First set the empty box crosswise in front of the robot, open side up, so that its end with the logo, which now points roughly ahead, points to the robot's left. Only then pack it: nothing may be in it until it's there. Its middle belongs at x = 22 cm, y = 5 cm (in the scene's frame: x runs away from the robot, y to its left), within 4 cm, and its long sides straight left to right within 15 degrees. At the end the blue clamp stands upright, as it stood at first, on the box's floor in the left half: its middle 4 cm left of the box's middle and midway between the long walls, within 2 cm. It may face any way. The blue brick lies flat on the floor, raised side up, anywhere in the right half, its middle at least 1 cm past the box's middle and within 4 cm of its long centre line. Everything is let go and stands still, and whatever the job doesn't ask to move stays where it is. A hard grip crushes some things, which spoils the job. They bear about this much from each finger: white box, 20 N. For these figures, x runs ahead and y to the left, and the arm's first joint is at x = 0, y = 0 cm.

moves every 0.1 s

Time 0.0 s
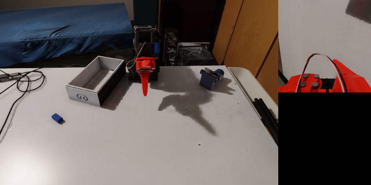C541 R501580339499577436495564577114

R495499501502504499500
R491497502503509498500
R486496503504514497490
R482495504505518496490
R480495505505519497488
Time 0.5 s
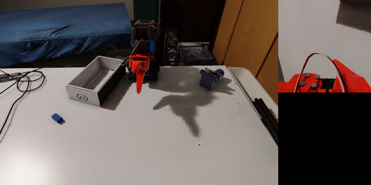C541 R496579340491580441511559580105

R480495506506518497493
R480495507506518497490
R479495507505519497493
R479495508505519497490
R479495509506519497494
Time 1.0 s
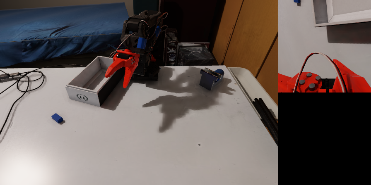C541 R485577344478587456540550577091

R479495510505519496491
R479496511505519496493
R479496512505519496490
R479496513504519496493
R480497514504519496490
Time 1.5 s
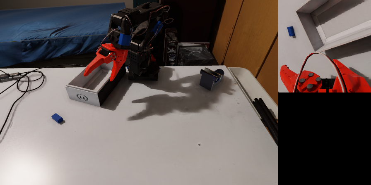C541 R473575351472593475569538561076

R481498515504518495493
R481498515503519495491
R482498515502519494494
R483499515502519494490
R484500515502518494493
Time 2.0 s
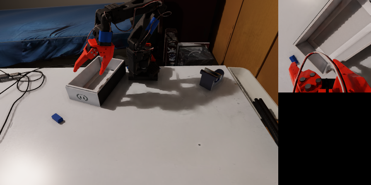C541 R464575359476597489589526537062

R485500515501518494490
R485500515501519494493
R486501515501519494490
R487501515500519494493
R488501515500519494491
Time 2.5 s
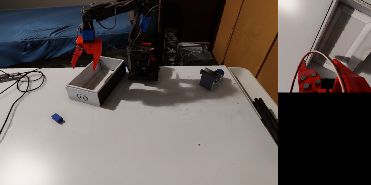C541 R456576367486599497599514505048

R489500514500518494494
R493500508500511496500
R494500506500510497493
R493501508500512496494
R493500509500512496500
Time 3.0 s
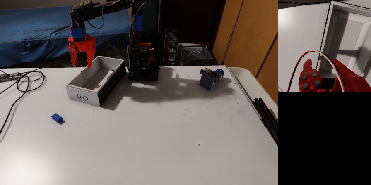C541 R453576372493600500598506484038

R496500505500507498500
R496500504500506498493
R495500506500509497493
R495500506500510497500
R495501506500509498500
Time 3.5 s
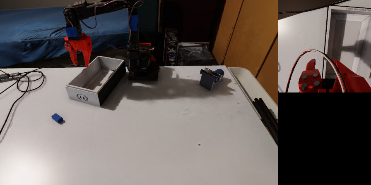C541 R451576374498600500596502471032

R496500505500507498500
R498500503500504499500
hold
hold
hold
R500509501
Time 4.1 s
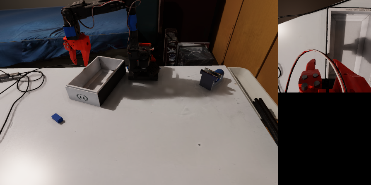C541 R450576375499600501594501467032

R499516500
R501517500
R501509500
R501508500
R500509500
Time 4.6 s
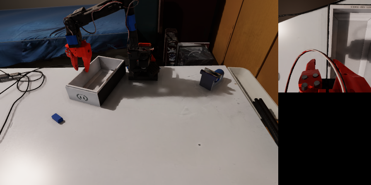C541 R450583375499600500594501466032

R501509500
R500508500
R500508500
R500508500
R500507500
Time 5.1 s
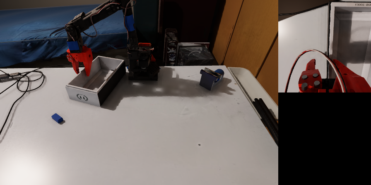C541 R450587375499600501594501466032

R501504500500500499474
R500501500500500500474
R500501500500500500484
hold
hold
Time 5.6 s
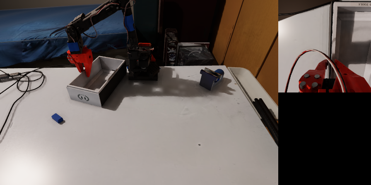C541 R450587375499600501594501466008

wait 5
R496485500
R492470500
R493477500
R496491500
R499497500
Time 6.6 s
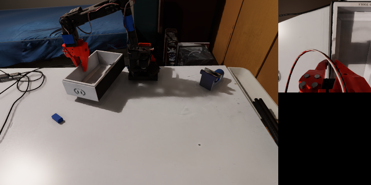C541 R448581375502600501594499466008

R499497500
R500497500
R500497500
R499498500
hold
hold
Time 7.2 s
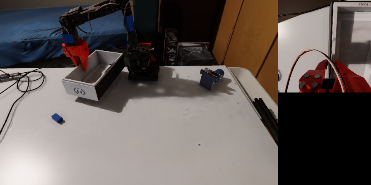C541 R448581375501600501594499466008

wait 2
R502500492500496500500
R504500483500491500500
R507500473500485500500
R508501468501481499500
R509501467501480500500
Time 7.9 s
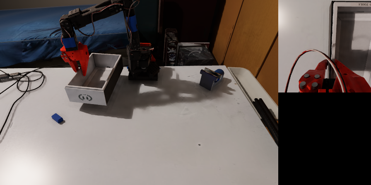C541 R450580364500600501599500486008

R510502468500481500500
R512502469501481500500
R513502470501480499500
R513501470500480500500
R515501470500480500500
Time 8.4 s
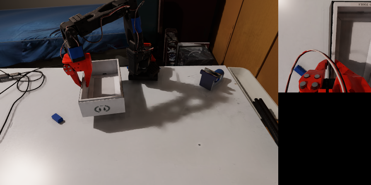C541 R455580350498600501599502516008

R518501472501479500500
R519501473501480500500
R521502474501480500500
R524502475501479500500
R525501477501480500500
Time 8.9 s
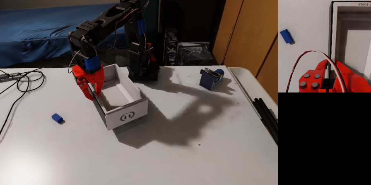C541 R467580335497600500585502553008

R526501478500480500500
R527502479500480500500
R527502480501480500500
R528502480501479500500
R529501480500480500500
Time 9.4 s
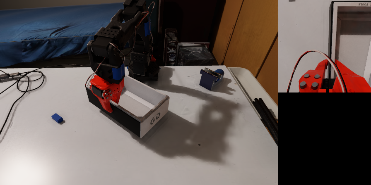C541 R479580325497600499564502576008

R530502482500480500500
R530502483500480500500
R530502484501480500500
R531503484501480500500
R530503485500480500500
